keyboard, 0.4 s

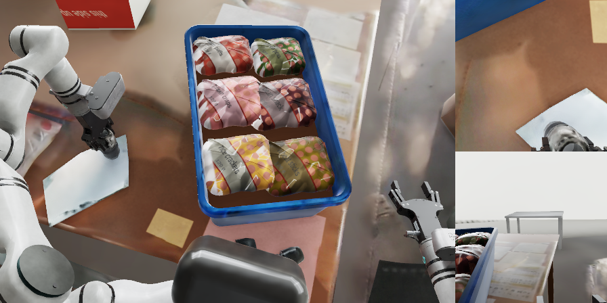R 428 774 316, 1 28 96, 100 3 -2, 64. L -276 848 470, 14 99 -5, -35 0 -94, 45. Camera 952, 3 89 46, 100 -3 0

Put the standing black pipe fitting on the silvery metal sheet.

L> a1 f10 s1 z12
